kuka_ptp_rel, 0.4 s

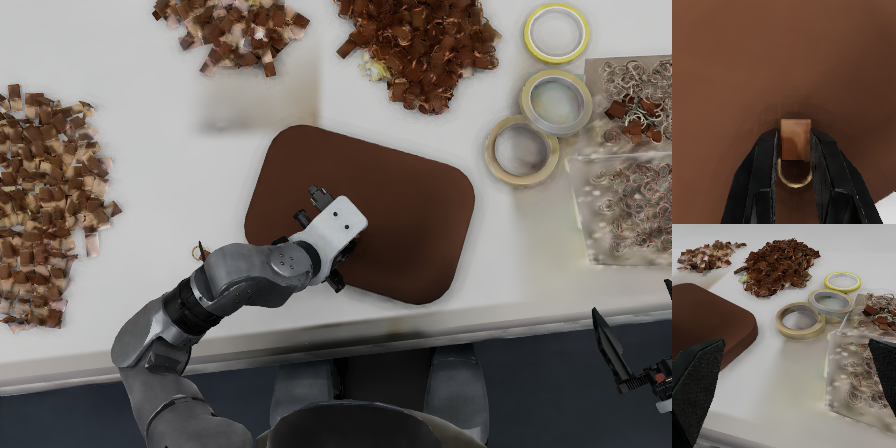R joints 22 -18 -67 -36 32 43 73, 167 -276 185, 89 38 -24, 37 -92 -8, 81. L joints -41 42 -33 -24 -78 74 26, 254 37 49, 37 -42 -83, -73 -68 2, 16. Camera 151 -13 872, 14 8 -99, 2 -100 -8

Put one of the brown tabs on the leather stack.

R: PTP_REL {A1 -3.83, A2 -11.03, A3 16.83, A4 0.21, A5 -6.03, A6 -1.88, A7 3.79}
R: GRIP(66.2)
L: PTP_REL {A1 0.19, A2 -0.22, A3 -0.02, A4 -0.10, A5 0.26, A6 -0.23, A7 0.23}
L: GRIP(32.7)
